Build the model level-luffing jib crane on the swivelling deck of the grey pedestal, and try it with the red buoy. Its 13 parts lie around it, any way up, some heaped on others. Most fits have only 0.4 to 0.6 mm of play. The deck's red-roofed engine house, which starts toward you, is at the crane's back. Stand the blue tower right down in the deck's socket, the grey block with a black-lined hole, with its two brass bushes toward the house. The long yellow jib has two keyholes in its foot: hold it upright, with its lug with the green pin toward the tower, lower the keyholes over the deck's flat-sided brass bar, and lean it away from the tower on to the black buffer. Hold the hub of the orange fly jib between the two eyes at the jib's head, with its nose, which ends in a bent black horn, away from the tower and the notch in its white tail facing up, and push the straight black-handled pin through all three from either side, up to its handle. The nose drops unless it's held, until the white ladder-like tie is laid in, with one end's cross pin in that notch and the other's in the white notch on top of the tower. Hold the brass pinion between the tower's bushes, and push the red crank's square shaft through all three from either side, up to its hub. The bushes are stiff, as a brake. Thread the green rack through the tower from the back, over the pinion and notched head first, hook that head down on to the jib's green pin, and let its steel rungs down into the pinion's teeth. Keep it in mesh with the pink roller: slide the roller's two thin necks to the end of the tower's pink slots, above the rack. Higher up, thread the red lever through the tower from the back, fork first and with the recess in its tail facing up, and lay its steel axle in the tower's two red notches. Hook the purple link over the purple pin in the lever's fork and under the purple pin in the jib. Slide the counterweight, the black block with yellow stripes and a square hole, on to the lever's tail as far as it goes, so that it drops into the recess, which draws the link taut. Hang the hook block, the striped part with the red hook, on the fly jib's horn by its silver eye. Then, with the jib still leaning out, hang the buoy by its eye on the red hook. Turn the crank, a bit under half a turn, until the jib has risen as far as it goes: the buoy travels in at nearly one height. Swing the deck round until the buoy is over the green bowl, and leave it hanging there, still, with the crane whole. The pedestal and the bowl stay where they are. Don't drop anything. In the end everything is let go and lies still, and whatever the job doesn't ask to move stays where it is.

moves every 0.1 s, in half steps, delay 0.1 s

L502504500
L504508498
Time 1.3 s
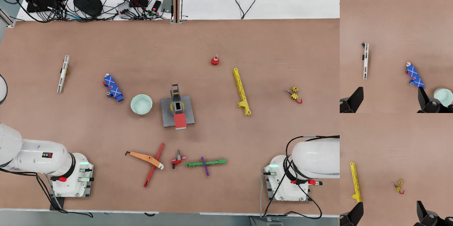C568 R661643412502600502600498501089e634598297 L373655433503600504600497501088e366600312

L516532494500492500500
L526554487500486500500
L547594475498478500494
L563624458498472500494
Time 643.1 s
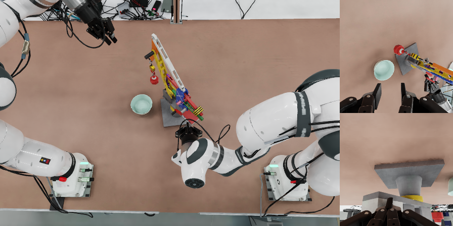C568 R512740335497558581400500497000e588609294 L429677409547583471583447481036e372601314

R565482536502472500500
R563482536502474500500
R561482534504476500500
R559482532504476502500
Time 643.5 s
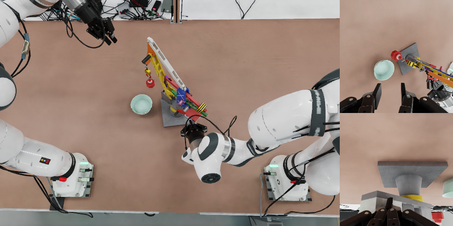C568 R515740338485558580402500482000e594605292 L429677409547583471583447481036e372601314

R557482530502478502500
R557482530502480504500
R557482530500482504500
R557484530500484504500
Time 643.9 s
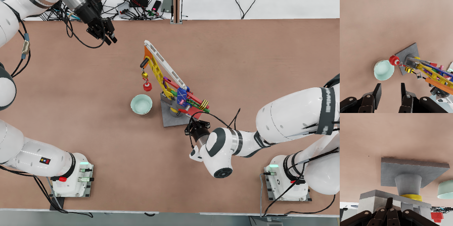C568 R517740340476558578405501469000e599603291 L429677409547583471583447481036e372601314

R557484528500484502500
R555484528500486502500
R553484526500486504500
R553484526500486504500
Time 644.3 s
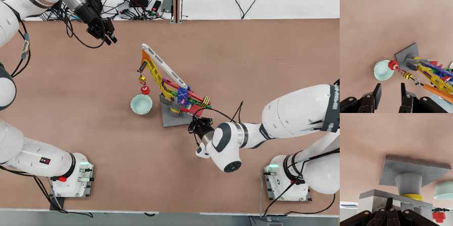C568 R519740343468558575408501460000e602602291 L429677409547583471583447481036e372601314

R551484525500488504500
R551484523500490502500
R549484521500492502500
R547484519500492502500
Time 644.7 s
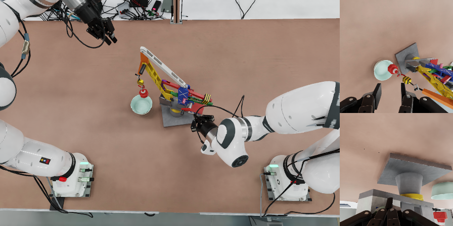C568 R521740345462558572412501453000e604601291 L429677409547583471583447481036e372601314

R547484519500494504500
R549484519498496504500
R547484517
R546484515
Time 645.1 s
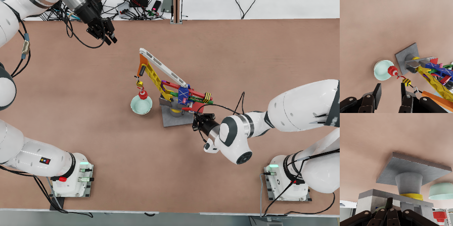C568 R521740346458558570414501448000e605601291 L429677409547583471583447481036e372601314

R544484513
R542484511
R542484509
R542484509
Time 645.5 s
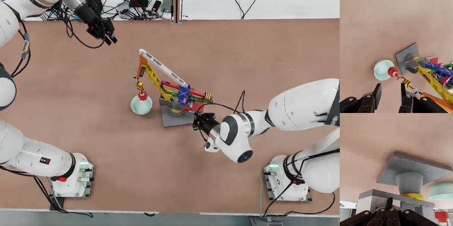C568 R522740347458558570415501448000e605601291 L429677409547583471583447481036e372601314

R540484509
R532484507
R516486504
R502490500
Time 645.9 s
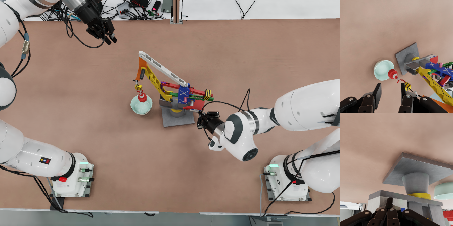C568 R527739348459558570414500449000e608600289 L429677409547583471583447481036e372601314

R492494498
R488500498
R488504498
R488504498
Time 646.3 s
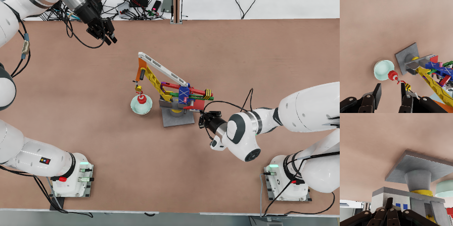C568 R528737348459557571414500450000e610599287 L429677409547583471583447481036e372601314

R488504498
R488504498
R488504498
R488504496
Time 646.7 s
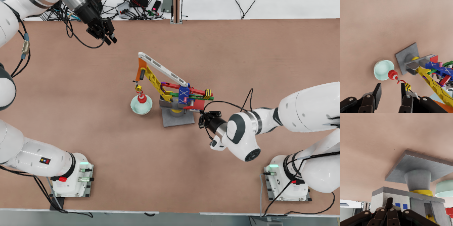C568 R528737348458557571414500449000e610599287 L429677409547583471583447481036e372601314

R490506496
R494508496
R496508496
R498510496
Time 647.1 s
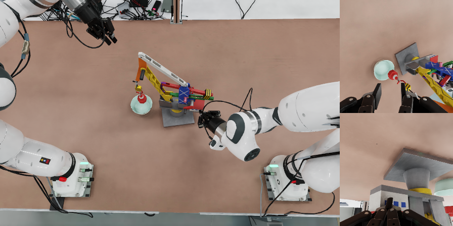C568 R527737349458557571414499449000e610599287 L429677409547583471583447481036e372601314

R498510496
R498510492500498498500
R498508488
R495504472
R493500460
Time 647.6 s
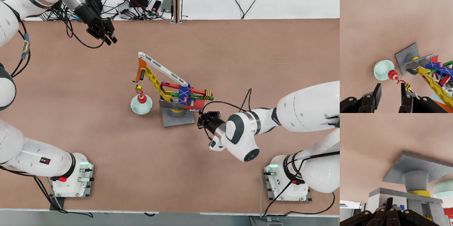C568 R527738347458558570414499449000e609599288 L429677409547583471583447481036e372601314

R496496446
R502492440
R518480437504504498514
R534468439504504498513
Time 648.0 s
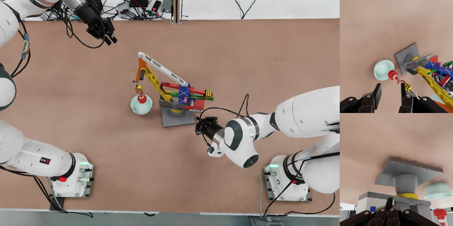C568 R523738339456559568415498447000e609599286 L429677409547583471583447481036e372601314

R550450444506504498527
R563432450508504498514
R567424454508504500526
R565422456508502500513
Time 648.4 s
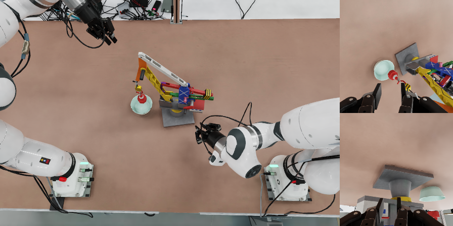C568 R525737330457560567415498447027e612598281 L429677409547583471583447481036e372601314

R557434470508502500512
R550448483508502500500
R540464495506502500500
R534476501506504500500
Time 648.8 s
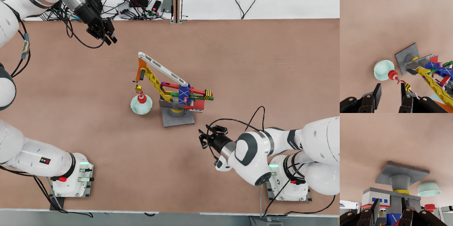C568 R529730325456558568416499447040e622597271 L429677409547583471583447481036e372601314

R530482503
R526484501
R526484501
R522480501
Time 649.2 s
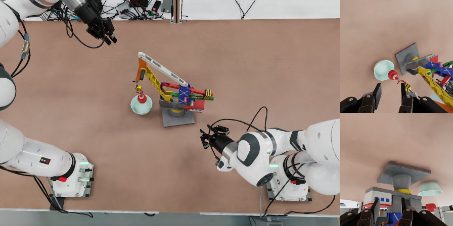C568 R530730325457559569415499447040e624597270 L429677409547583471583447481036e372601314

R514478504
R506478504
R500484502
R498492500
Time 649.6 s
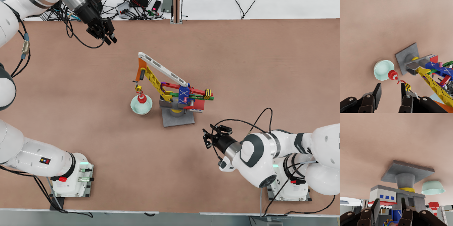C568 R533728325458557570414500448040e627597267 L429677409547583471583447481036e372601314

hold
R496504498
R496506498
R496506500
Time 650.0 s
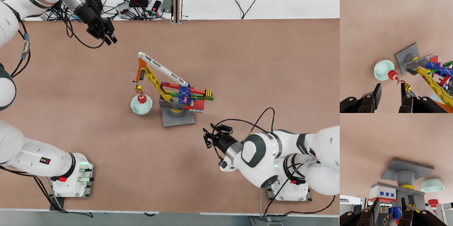C568 R533727325457556571415500448040e628597266 L429677409547583471583447481036e372601314

R496506500
R496506500
R496506500
R496506500
R496506500
R496506500
R496506500
R496506500
R496506500
R496506500
R496504500
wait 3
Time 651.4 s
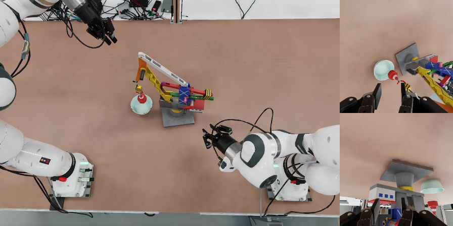C568 R533728325457557570415500448040e627597267 L429677409547583471583447481036e372601314

R502498504
R502498504
R502498504
R502498504
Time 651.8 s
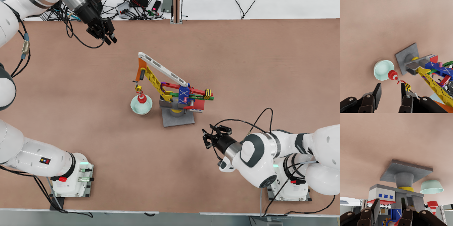C568 R532728324457557570415500448040e627597267 L429677409547583471583447481036e372601314

R502498504
R502498504
R502498504
R502498504
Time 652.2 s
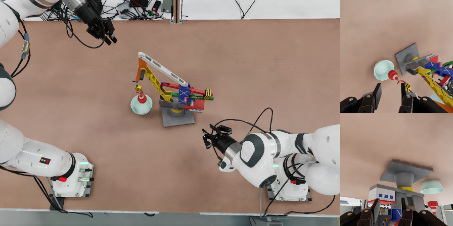C568 R532728325457557570415500448040e627597267 L429677409547583471583447481036e372601314

hold
hold
hold
hold
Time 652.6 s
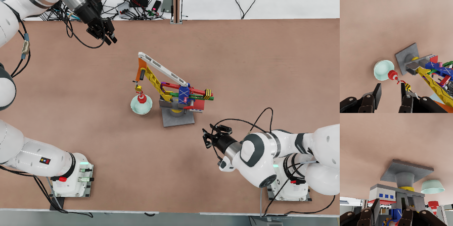C568 R533728325458557570414500448040e627597267 L429677409547583471583447481036e372601314

done
